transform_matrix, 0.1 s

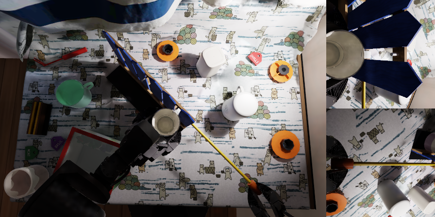R 21 -231 113, 60 11 -79, 65 -64 40, 20. L 205 21 111, 53 -53 -67, -70 -71 1, 80. Camera 157 24 691, 15 2 -99, 2 -100 -1
right matrix: 0.465 0.653 0.598 0.021 0.758 -0.643 0.112 -0.231 0.458 0.401 -0.794 0.113; gripper: 0.020
left matrix: 0.477 -0.704 0.527 0.205 -0.464 -0.711 -0.529 0.021 0.746 0.007 -0.666 0.111; gripper: 0.080

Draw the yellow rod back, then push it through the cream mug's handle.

right matrix: 0.473 0.660 0.584 0.026 0.750 -0.649 0.126 -0.226 0.462 0.378 -0.802 0.113; gripper: 0.016
left matrix: 0.479 -0.703 0.526 0.205 -0.465 -0.711 -0.527 0.021 0.745 0.008 -0.667 0.111; gripper: 0.040
